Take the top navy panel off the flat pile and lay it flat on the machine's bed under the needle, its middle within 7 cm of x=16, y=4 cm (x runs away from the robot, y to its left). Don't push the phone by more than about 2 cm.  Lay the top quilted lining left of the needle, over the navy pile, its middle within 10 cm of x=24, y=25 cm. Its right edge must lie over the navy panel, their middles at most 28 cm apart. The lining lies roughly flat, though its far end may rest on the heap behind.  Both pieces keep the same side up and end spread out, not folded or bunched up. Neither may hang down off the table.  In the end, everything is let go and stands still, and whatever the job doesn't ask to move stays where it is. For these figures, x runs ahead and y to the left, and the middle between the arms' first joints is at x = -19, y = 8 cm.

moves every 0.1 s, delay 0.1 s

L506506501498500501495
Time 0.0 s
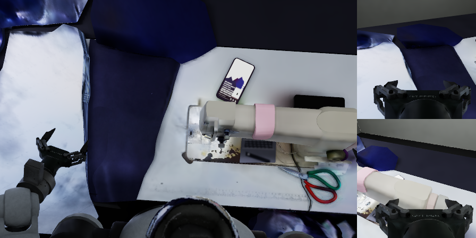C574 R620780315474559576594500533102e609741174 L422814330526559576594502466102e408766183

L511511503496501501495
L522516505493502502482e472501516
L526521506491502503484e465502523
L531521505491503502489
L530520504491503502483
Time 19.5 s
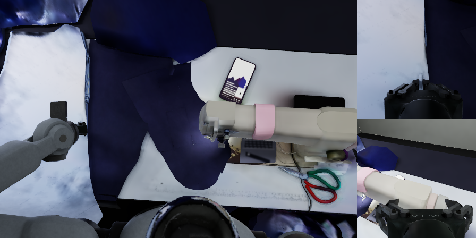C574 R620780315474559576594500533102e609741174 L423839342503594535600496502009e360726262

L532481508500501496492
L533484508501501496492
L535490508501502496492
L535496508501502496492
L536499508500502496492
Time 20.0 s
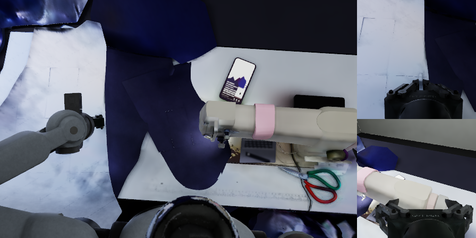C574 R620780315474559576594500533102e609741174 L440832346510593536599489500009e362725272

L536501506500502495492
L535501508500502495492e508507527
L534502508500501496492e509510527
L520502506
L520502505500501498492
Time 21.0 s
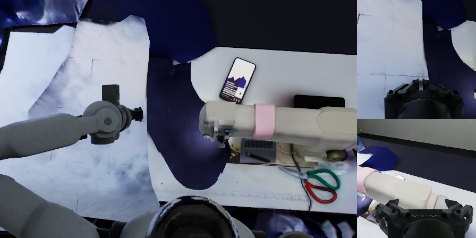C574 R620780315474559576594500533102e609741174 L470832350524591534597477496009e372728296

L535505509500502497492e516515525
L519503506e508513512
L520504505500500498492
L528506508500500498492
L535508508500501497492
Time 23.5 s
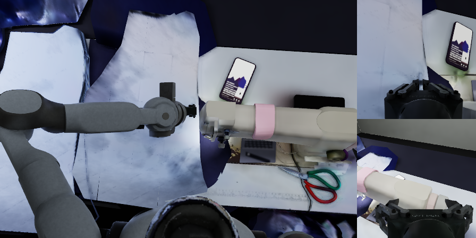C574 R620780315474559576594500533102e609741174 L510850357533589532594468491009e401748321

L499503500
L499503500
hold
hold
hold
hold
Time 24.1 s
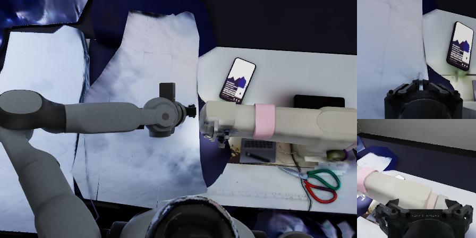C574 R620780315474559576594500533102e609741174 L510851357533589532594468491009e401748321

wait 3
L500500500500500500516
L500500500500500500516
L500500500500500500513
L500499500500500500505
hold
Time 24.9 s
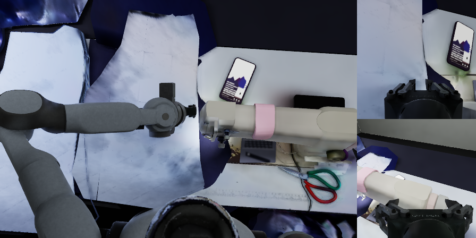C574 R620780315474559576594500533102e609741174 L510851357533589532594468491023e401748321

hold
hold
L499491500
L497483499
L489467497500500499514
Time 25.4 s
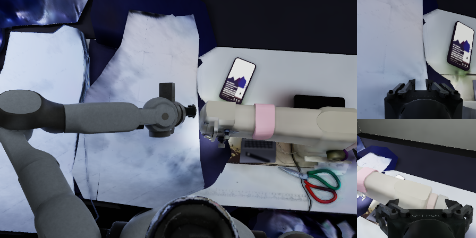C574 R620780315474559576594500533102e609741174 L509850357533589532594468491024e399747320

L481456493501500499514
L470453489502499500533
L466457483502500500526e460487464
L463461482502499499539e459490457
L464463482502499499527
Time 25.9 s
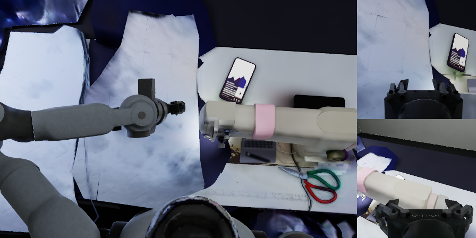C574 R620780315474559576594500533102e609741174 L492828353532588536595468493066e383738309

L475472486502500500525
L485479492502500499513
L494490495501500499507
L498496498
L502498499
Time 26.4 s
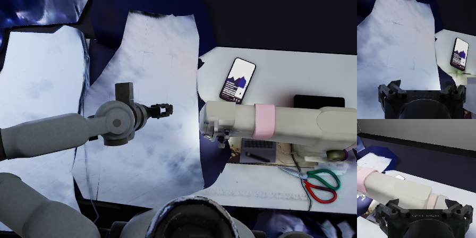C574 R620780315474559576594500533102e609741174 L484820350532587537595468493091e373734297

hold
hold
hold
hold
hold
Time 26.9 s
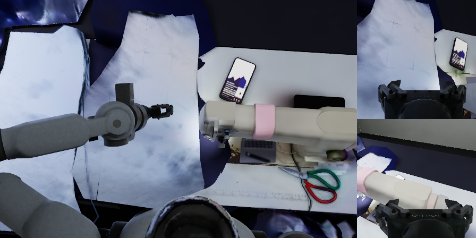C574 R620780315474559576594500533102e609741174 L484820349532587538594468493091e373734297

hold
hold
hold
hold
hold
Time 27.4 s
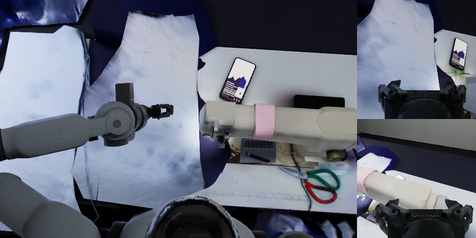C574 R620780315474559576594500533102e609741174 L484820349532587538594468493091e373734297

hold
hold
hold
hold
hold
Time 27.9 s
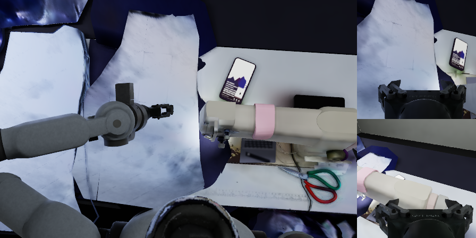C574 R620780315474559576594500533102e609741174 L484820349532587538594468493091e373734297

done
